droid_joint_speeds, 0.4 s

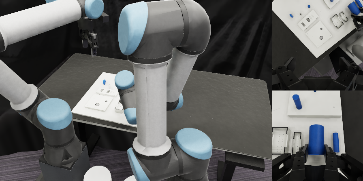R joints -146 -80 149 -183 -107 32, 296 31 53, 50 -1 -87, -2 -100 0, 31. L joints -203 -116 116 -89 -90 18, 328 256 304, -2 1 -100, -66 -75 0, 85. Camera -619 -251 840, 78 24 -58, 30 -95 0

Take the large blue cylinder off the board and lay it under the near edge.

[0.04, -0.35, -0.04, 0.41, -0.02, 0.04, 1.00, 0.00, 0.00, 0.00, 0.00, 0.00, 0.00, 0.00]
